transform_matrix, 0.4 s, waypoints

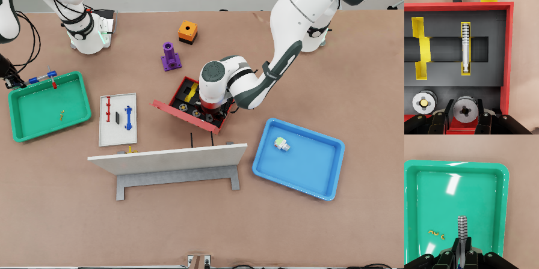R 325 -689 166, 0 0 -100, -91 -41 0, 13. L 419 57 38, 0 0 -100, 44 90 0, 36. Camera 850 35 1043, -33 -1 -94, 0 100 -1
right matrix: 0.413 -0.911 -0.003 0.325 -0.911 -0.413 -0.002 -0.689 0.001 0.003 -1.000 0.166; gripper: 0.013
left matrix: -0.900 0.436 -0.003 0.419 0.436 0.900 -0.002 0.057 0.001 -0.003 -1.000 0.038; gripper: 0.036

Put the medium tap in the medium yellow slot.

right matrix: 0.760 -0.649 0.023 0.359 -0.649 -0.761 -0.026 -0.661 0.034 0.005 -0.999 0.177; gripper: 0.000
left matrix: -0.901 0.434 -0.004 0.417 0.434 0.901 0.001 0.059 0.004 -0.001 -1.000 0.038; gripper: 0.000
